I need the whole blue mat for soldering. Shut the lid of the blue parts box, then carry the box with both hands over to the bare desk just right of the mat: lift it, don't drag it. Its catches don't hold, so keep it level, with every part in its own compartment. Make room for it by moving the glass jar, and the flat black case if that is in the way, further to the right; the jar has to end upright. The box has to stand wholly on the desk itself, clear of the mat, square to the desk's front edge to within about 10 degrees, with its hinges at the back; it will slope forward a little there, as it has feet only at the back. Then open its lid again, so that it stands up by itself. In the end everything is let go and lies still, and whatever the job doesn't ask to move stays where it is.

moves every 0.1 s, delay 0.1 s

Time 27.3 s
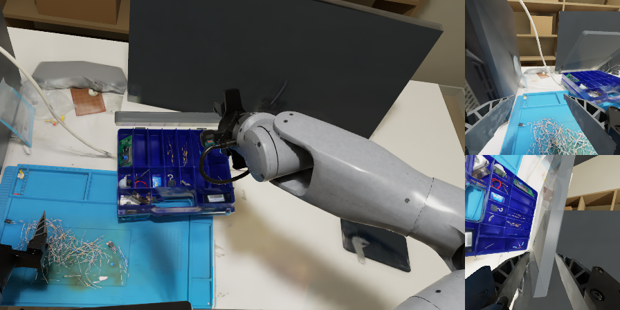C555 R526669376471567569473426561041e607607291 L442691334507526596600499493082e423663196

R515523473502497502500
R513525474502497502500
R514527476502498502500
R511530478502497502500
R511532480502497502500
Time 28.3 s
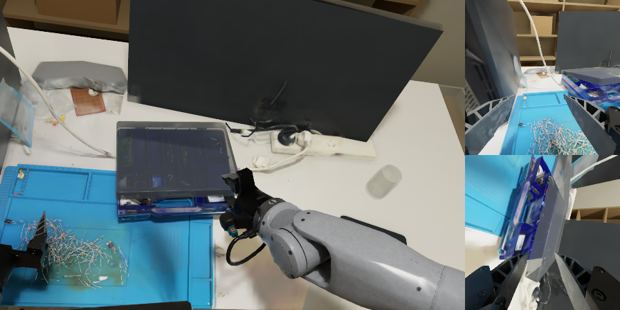C555 R534695357458558570469419549046e616618271 L442691334507526596600499493082e423663196

R505514480
R510499485501496498508
R515488490503492495506
R517481509506490493510 L509502502499503500500
R513480522506488492507 L518504504498506501500
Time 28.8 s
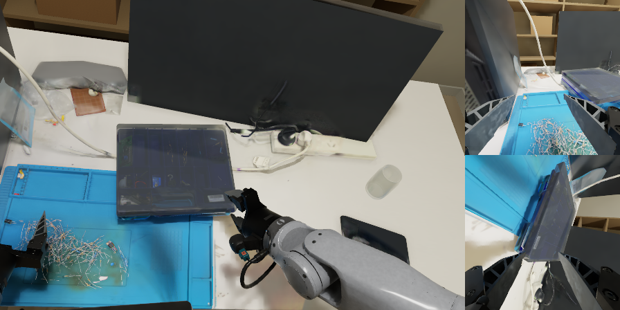C555 R538695351453559566458420542057e617620265 L443692334508527596600499492082e423664197

R507487533506488491508 L527506506497509501500
R500493537506488491505 L532506507496510501500
R495497537506487491506 L534506507497511501500
R494498537506487491500 L534505508497511501500
R495499536505487492506 L533507508496511502500
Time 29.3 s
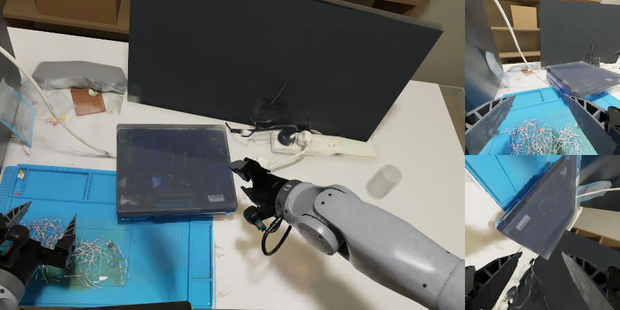C555 R539692368449561561438425524068e615617275 L458696337524534591597500475082e419668204

R494498537505487492505 L533505508497511502500
R495498537505488491507 L533506508497511501500
R494499534505488491500 L531506507497510501500
R496500522503492495500 L520502505499507501500
R497501518502494496500 L517502504499506501500
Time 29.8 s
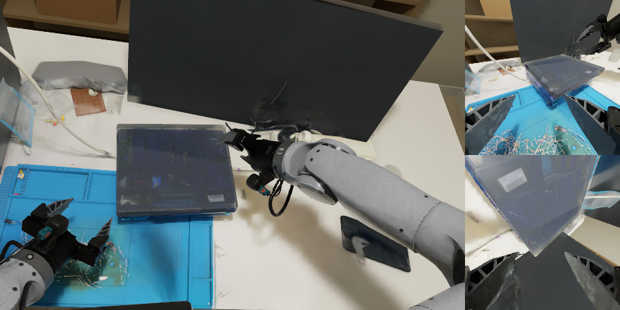C555 R537692384445563555427432505076e608613291 L473698341538539584591500459082e417674215

R497501518502493495500 L517504504498506501500
R496500518503494496500 L517503504498505501500
R497500515502495497500 L514502504499504500500
R499501508501497498500 L509501502
R499500507501497498506 L506501502499502500500
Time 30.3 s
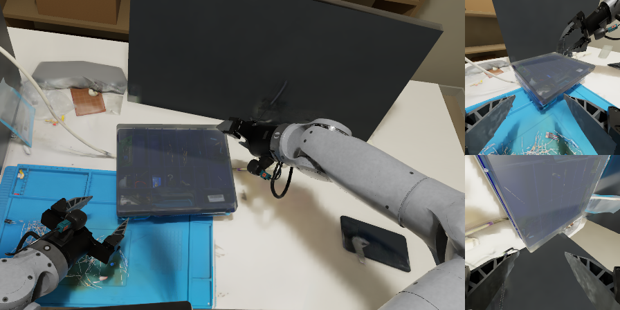C555 R536692391445565552423437496076e603612298 L479700342544542580588500452082e417676221

R498501506501497498506 L507501502499503500500
R499500507501497498500 L507500502
R498500506 L506501501499502501500
R499500506501498499500 L506502501
R499500505501498498500 L506501502500502500500
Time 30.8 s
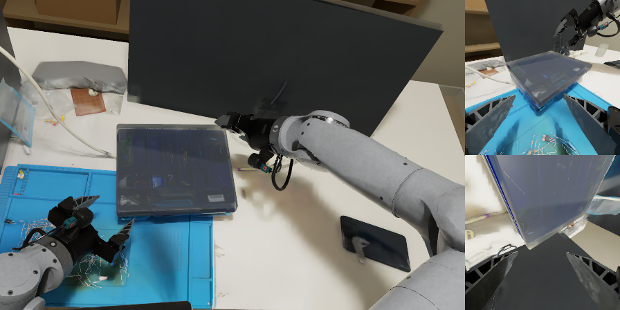C555 R535692394444565551421439492081e601612300 L482700343546544577586500449082e417677223

R499500505501498498500 L506501501
R499500504 L504500501
L503500501
L501501501
hold
